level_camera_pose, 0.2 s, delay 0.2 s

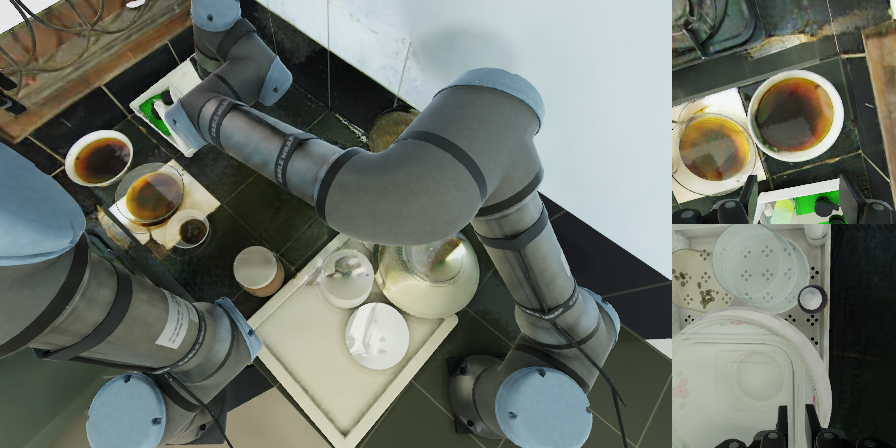R -294 638 600, -33 90 27, 71 43 -56, 15. L -586 471 434, 4 100 8, -52 -5 85, 59. Camera 761, 0 93 37, 100 0 0
R427660400467590527571543444015 L354618359504600508448495585059

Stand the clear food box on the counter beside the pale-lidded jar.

R426663401467590527571543444000
